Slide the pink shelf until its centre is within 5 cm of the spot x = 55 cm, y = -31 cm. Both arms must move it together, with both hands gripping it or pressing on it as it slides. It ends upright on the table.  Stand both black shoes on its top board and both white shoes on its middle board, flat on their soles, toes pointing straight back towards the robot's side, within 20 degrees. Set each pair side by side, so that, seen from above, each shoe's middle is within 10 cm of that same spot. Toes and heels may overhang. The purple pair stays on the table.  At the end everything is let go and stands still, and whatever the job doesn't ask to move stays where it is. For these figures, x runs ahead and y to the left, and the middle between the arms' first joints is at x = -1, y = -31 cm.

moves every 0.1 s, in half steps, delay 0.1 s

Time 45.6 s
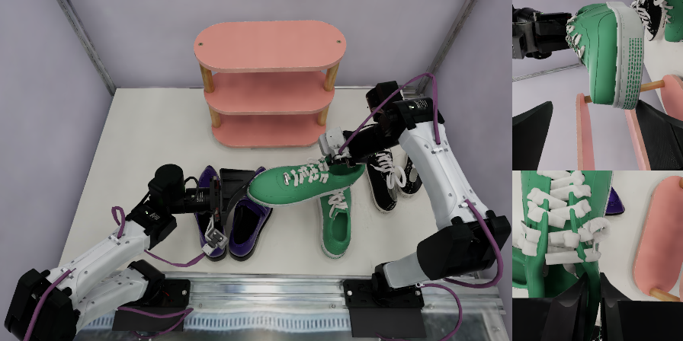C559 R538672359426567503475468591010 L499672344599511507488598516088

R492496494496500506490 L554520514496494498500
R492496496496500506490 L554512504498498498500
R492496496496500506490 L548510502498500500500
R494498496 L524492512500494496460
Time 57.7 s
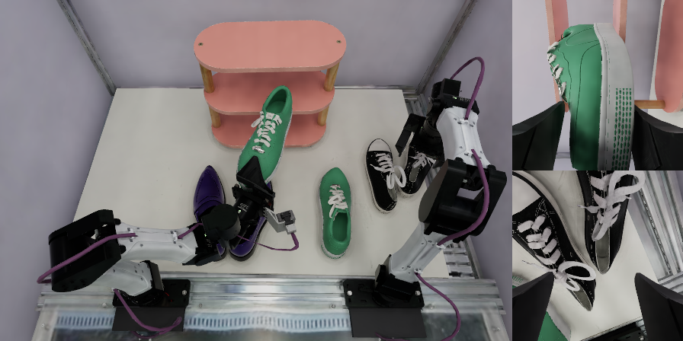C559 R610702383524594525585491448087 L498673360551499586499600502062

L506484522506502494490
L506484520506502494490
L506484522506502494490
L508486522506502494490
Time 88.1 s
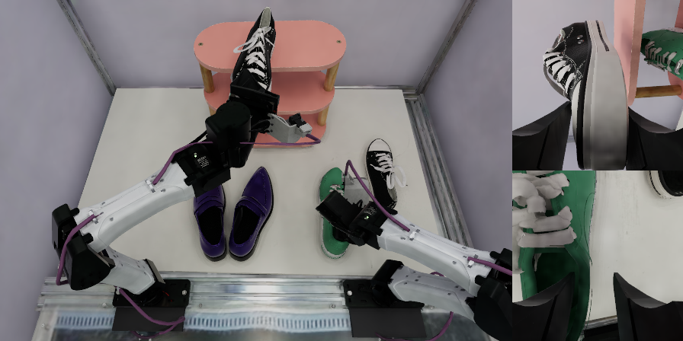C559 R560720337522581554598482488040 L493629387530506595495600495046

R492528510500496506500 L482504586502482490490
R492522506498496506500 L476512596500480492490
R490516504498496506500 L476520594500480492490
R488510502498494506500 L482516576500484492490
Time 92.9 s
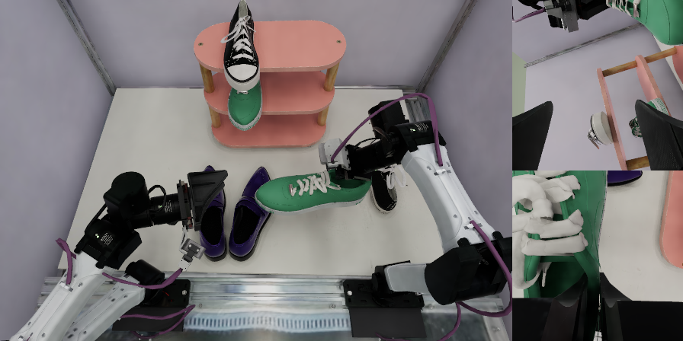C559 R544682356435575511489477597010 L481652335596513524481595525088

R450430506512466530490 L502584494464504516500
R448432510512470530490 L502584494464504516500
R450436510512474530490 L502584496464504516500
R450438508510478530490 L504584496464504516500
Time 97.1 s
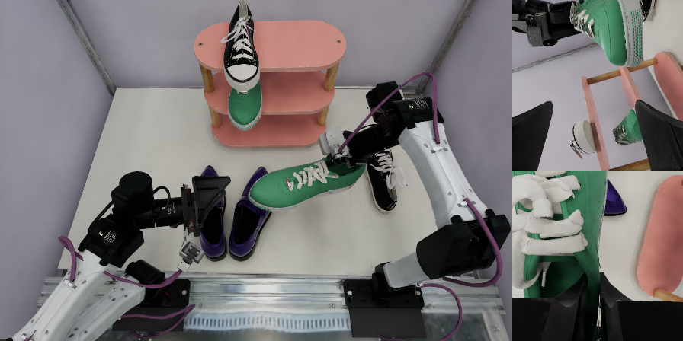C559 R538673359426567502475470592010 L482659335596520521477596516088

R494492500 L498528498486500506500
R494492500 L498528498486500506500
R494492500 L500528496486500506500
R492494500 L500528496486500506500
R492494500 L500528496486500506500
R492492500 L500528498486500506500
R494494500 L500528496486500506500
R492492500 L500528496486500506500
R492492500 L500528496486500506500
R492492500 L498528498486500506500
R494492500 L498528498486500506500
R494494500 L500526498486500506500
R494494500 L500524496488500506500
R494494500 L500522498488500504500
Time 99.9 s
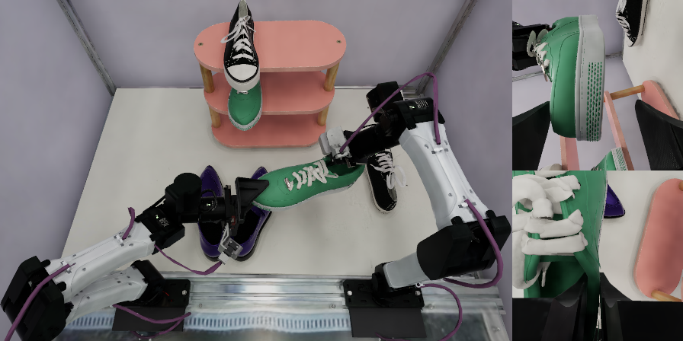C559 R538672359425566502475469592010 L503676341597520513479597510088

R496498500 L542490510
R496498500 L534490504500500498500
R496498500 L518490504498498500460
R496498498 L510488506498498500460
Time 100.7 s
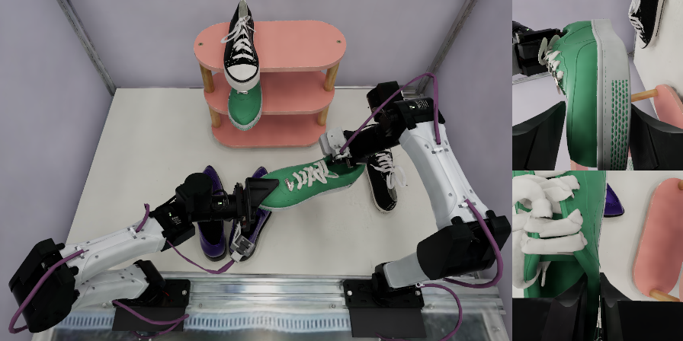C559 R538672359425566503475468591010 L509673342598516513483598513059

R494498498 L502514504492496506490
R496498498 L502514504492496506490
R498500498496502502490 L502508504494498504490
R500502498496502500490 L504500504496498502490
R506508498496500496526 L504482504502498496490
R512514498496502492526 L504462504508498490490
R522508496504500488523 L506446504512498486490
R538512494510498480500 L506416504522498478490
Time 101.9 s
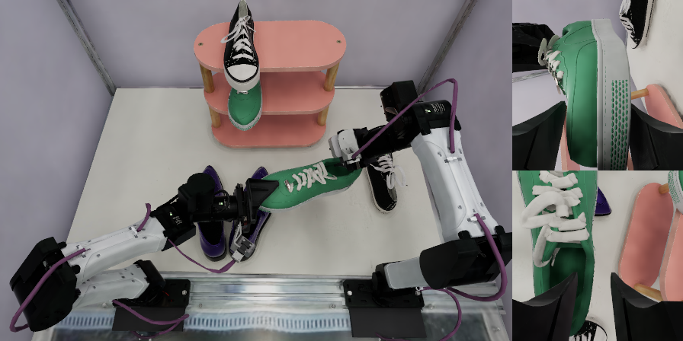C559 R543663358423563514476452585034 L508676343597519515479597509059

R580492480510532482540 L492388532524462460490
R576516478494544484540 L486388536522452456490
R570542474480550486540 L480396536518444454490
R572564472468558488516 L474398540516440452490
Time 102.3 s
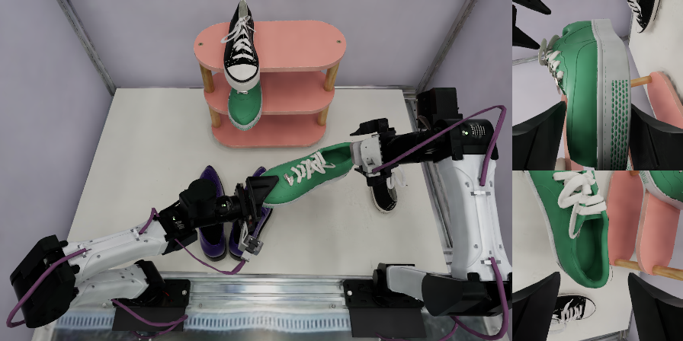C559 R551656353426559532489443581077 L508674345594515530482598508059

R578576482464562488511 L472406544512436452490
R582580492462566488500 L468414548510434452490
R586582502464568488500 L466428548508432454490
R590584510464568488500 L462438546506430458490
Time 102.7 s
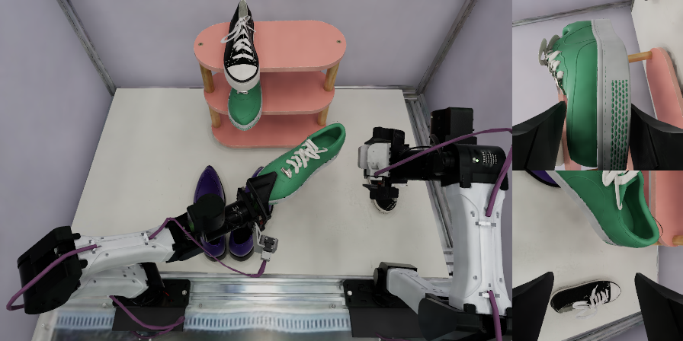C559 R557660349433561542511452587087 L508675349584510553485599504059

R594588518464570488500 L464444540506430460490
R598590526466570490500 L464448534506430462490
R600594532466570490500 L474442526508436464490
R604594538466570490500 L484436520510442464490
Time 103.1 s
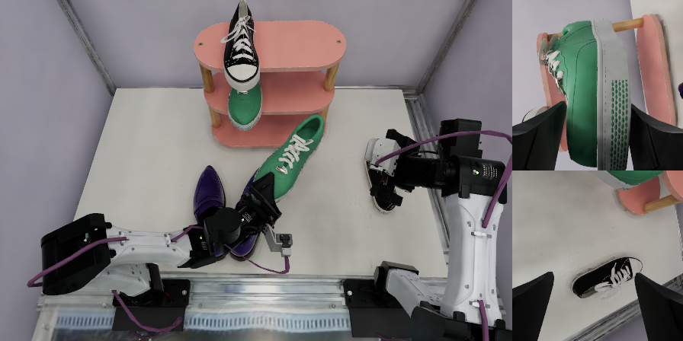C559 R567667351445564554539463584087 L506684352564514575481598498059

R602596544466570490500 L496420516512456462490
R602598548466570490500 L504410512512468460490
R600602548464572490500 L500410510512478460490
R600602548464572490500 L500414508510484462490
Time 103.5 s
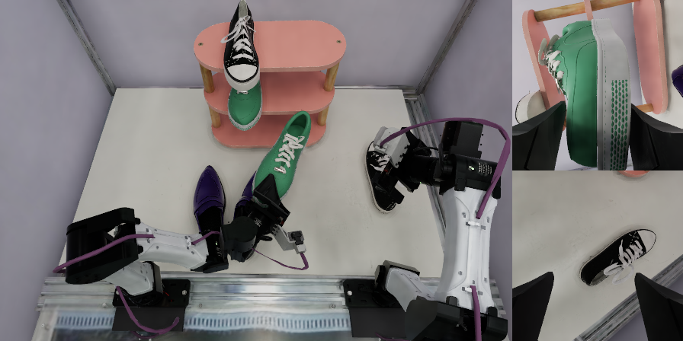C559 R574675356456569558558473577087 L506684353555511583483599498059

R596598546466574490500 L500420504510488466490
R594598544466574490500 L502424504508492468490
R588592538466574488500 L506426502508494468490
R582588534466574488500 L506426502508496468490
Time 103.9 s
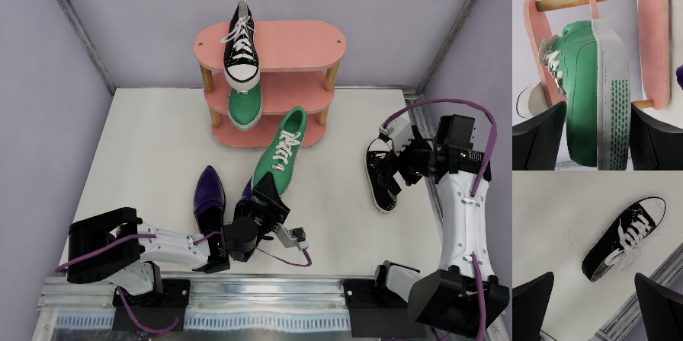C559 R582685364470576557579486559087 L505683354553510584485599498059

R574586524464574488500 L506426502510496470490
R566582516464572486500 L506426502510496470490
R554568506470556484500 L506426502510496470490
R548562500470556484500 L506426502510496470490
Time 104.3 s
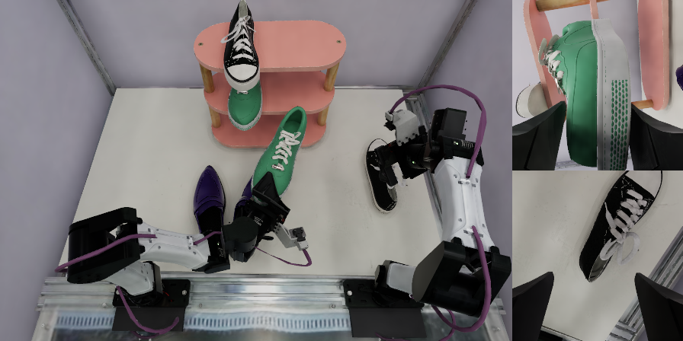C559 R586692368482583553592495539087 L505683354553509584486599498059

R548556498470558482500 L506428502510496470490
R544550496474550482500 L506428502510496472490
R542544496474552480500 L506428502510496472490
R540536496474554480500 L506430502508496472490
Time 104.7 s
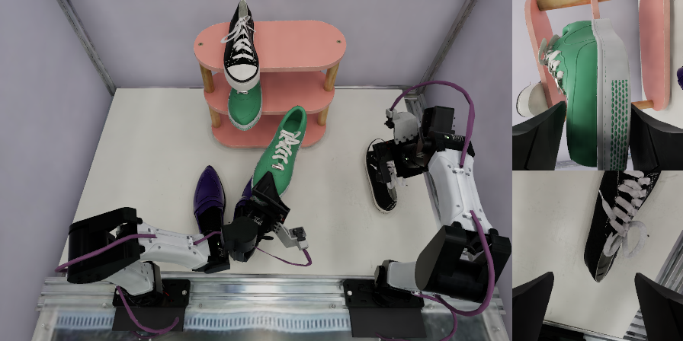C559 R587697368489588547597499525087 L505682354553509584486599498059

R538530498478548478500 L506430502508496472490
R536530496476548478500 L506430502508496472490
R532532490474548478500 L506430502508496472490
R532526490476540478500 L506430502510496472490
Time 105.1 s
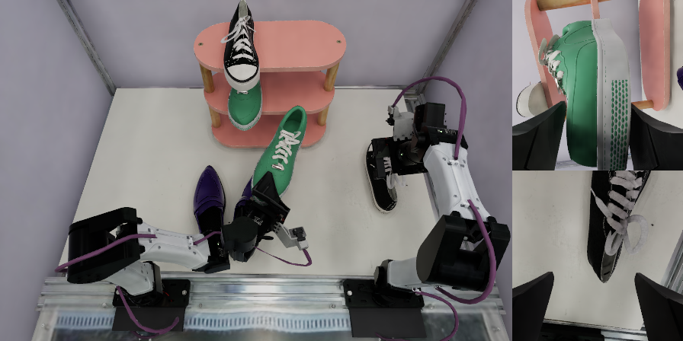C559 R586699370496591542600501508087 L506682354553509585487599498059

R532524492480532478500 L506434502508496474490
R536522488482524478500 L502448500508496478490
R536518488486518476500 L498464500506498486490
R536518488486514476500 L498468500504498488490
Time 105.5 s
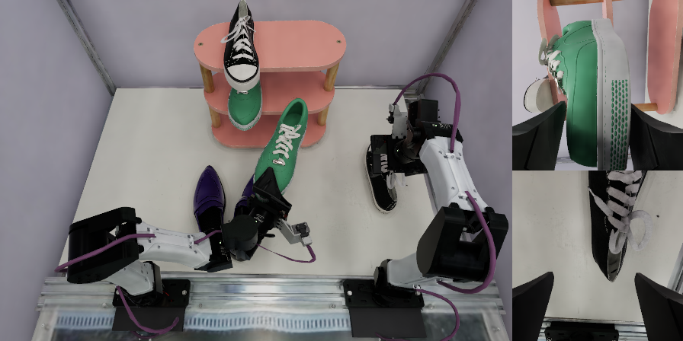C559 R586700370498592538600502500087 L506677354552504586493600500059

R536518488488512476500 L500472500504500488490
R538518490488510476500 L500472500504500488490
R538518490488510476500 L500472498504500488490
R538518490488510476500 L500472498504500488490
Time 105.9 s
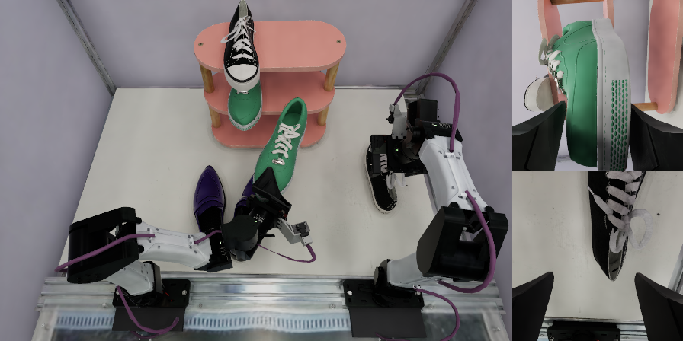C559 R585700370498592538600502499087 L506677354552504586494600500059

R538518490488510476500 L500472498504500488490
R538518490488510476500 L500472500504500488490
R538518490488510476500 L500472500504500488490
R536516490490510478500 L500472500504500490490
R532510492492508480500 L500474500504500490490
R528504492496506482500 L502476498504500492490
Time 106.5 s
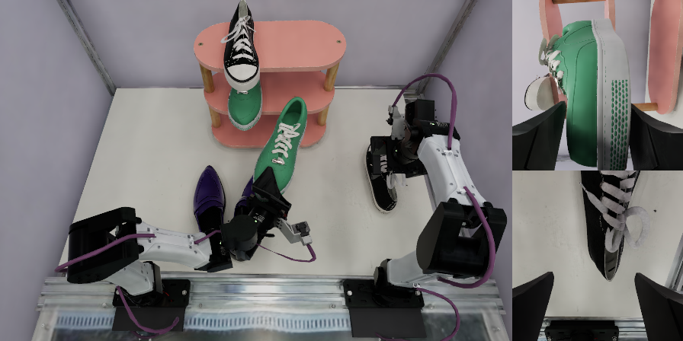C559 R587702370502594535600498498087 L506677354552503586494600500059

R524502494496506484500 L500476500504500492490
R524502494496506486500 L500476500504500492490
R522502494496506486500 L502476500504500492490
R522502494496506486500 L502476500504500492490
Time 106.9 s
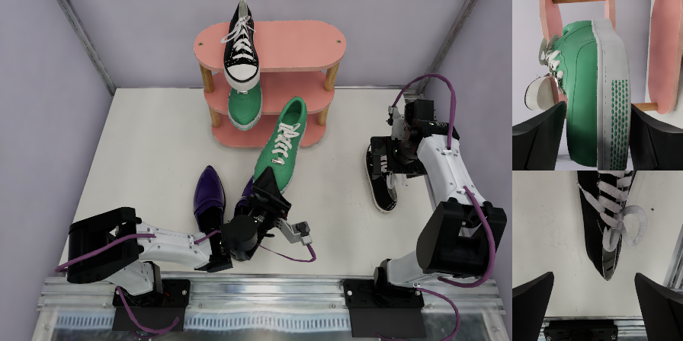C559 R587702369503594534600497497087 L506677354551503586495600500059

R522502496498506486500 L500476500504500492490
R522500496498504486500 L502476500504500492490
R524502496498504486500 L502476500504500492490
R524502496498504486500 L502476500504500492490
R524502496498504486500 L500476500504500492490
R522500496498504486500 L502476500504500492490
R524500496498504486500 L500478498504500492490
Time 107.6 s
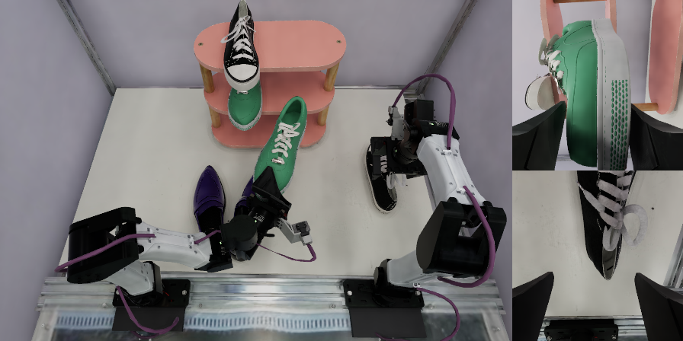C559 R588702369504594534600497497087 L506676354551502586496600500059

R520500496498504488500 L500482498502500494490
R518502496498504490500 L500484498502500494490
R518502496498504490500 L500484500
R518502496498504490500 L500484500
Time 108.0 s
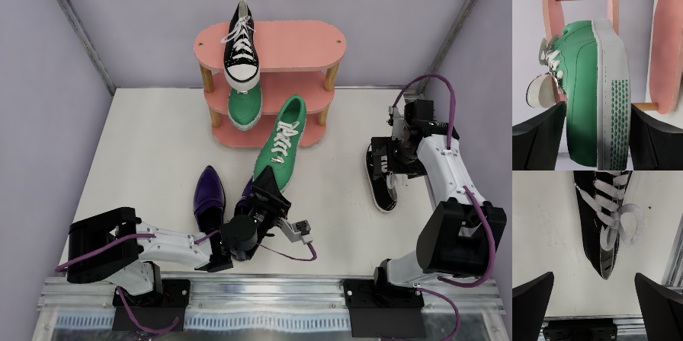C559 R588702369505594534600496497087 L506675354551501586497600500059

R518502496498502490500 L504484502502502496490
R518502496498504490500 L508484506502504496490
R518500496498504490500 L510482510502506496490
R516502496498502490500 L512482514502506496490
R516502496498502490500 L512486516502506496490
R516502496498504490500 L510488520
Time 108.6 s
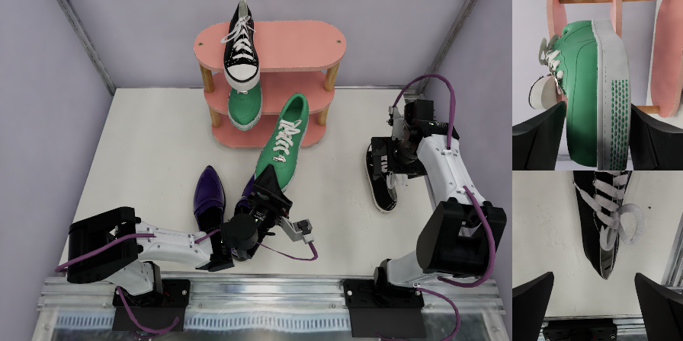C559 R588702369505594534600496497087 L507673355552500585499600501059

R516502496498504490500 L508492522
R516500496498502490500 L510494522
R516502496498502490500 L512498522
R516502496498502490500 L512502524
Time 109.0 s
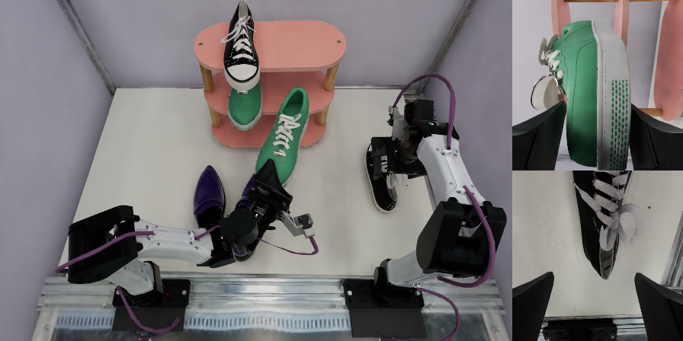C559 R588702369505594534600496497087 L507671357551498586501600502059

R516502496498502490500 L512506522500502502490
R516502496498502490500 L512506522
R516502496498502490500 L512506524
R514502496498502492500 L510502522
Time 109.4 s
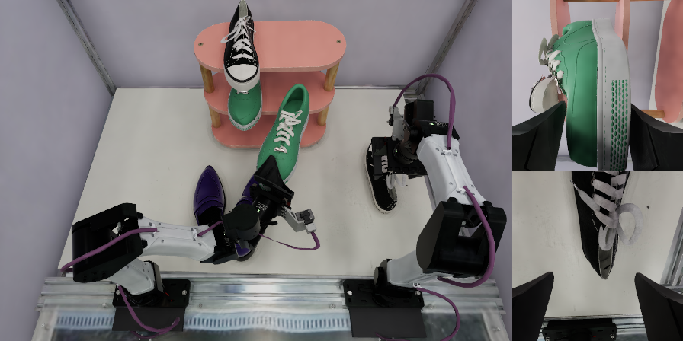C559 R589702369507594534600494496087 L508672360551498586500600502059

R510502498498502494500 L508500524500500500490
R506502498 L510502524
R504502498 L510504524
L508504524
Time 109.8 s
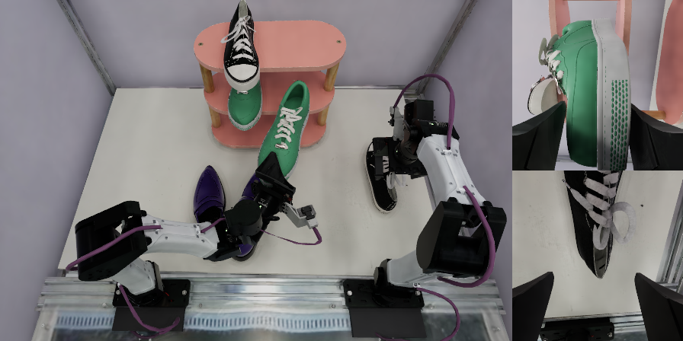C559 R590702369509594533600492495087 L509672362550498587500600502059

L508502526500500500490
L510500524
L510500524
L508500524
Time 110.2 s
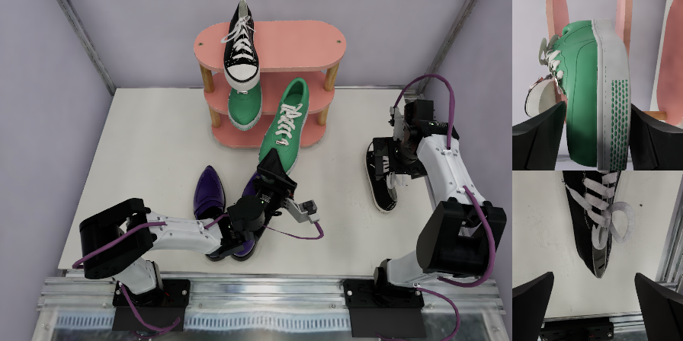C559 R590702369510594533600491495087 L509672365549498587500600502059

L506500524500500500490
L508502522
L508504520
L506504516
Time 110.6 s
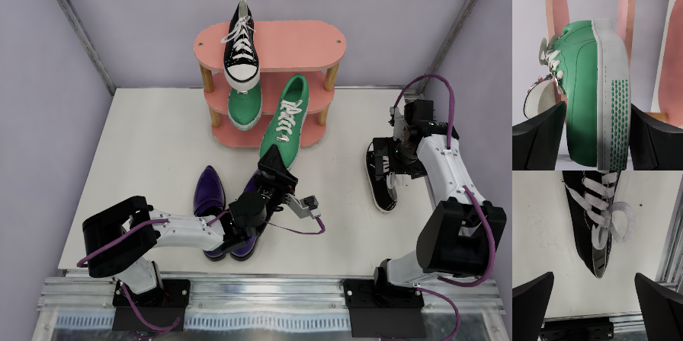C559 R590702369510594533600491495087 L510672367548498588500600502059

L504502514
L504502512
L506504510
L506504510
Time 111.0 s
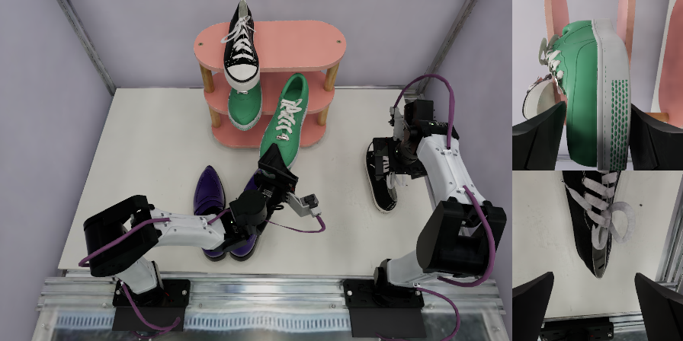C559 R590702369510594533600491495087 L510671368547498588500600502059

L506504510
L506502510
L504502510
L504504510
L504504510
L504504508
L504504508
L504504508
L504504508
L504504508
L504504508
L504504506
L504502502
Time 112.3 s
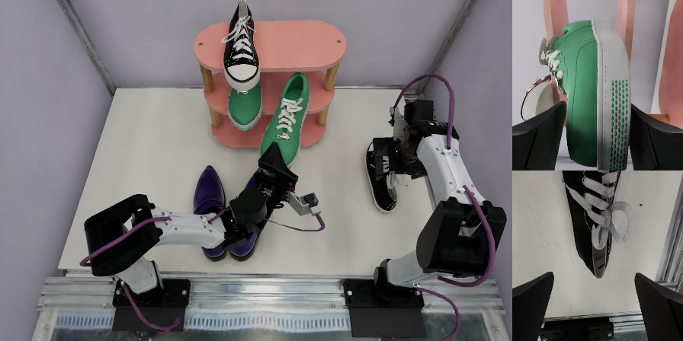C559 R590702369510594533600491495087 L510672369548498588500600502059

hold
hold
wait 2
R502512512504498500500 L506504522498494502490
R504524526508496498500 L510506542496490504490
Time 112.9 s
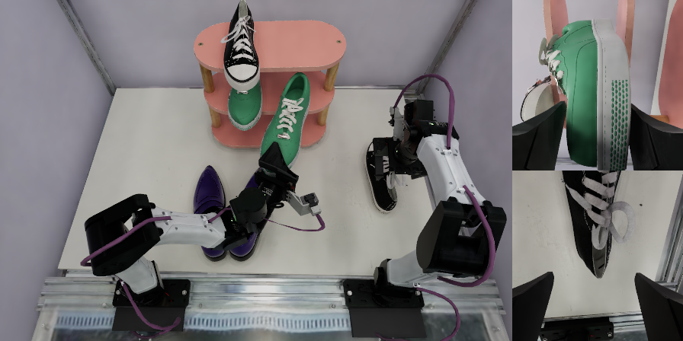C559 R590702369510594533600491495087 L511672370548498588500600502059

R506546534510496498500 L514508570496484506490
R508560538510496498500 L512510584496480506490
R506552536510498500500 L508510572496482506490
R508550540512498500500 L508510570496482506490
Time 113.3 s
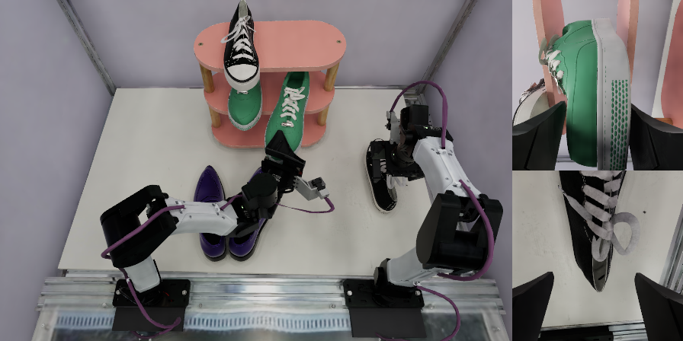C559 R591711371510594532600491497087 L514672383540500591498600501059

R510552544512500500500 L508510570496480504490
R510550540512500500500 L508506570498480502490
R508558536508500500500 L506510576498478502490
R508558536508498500500 L504516578498476504490
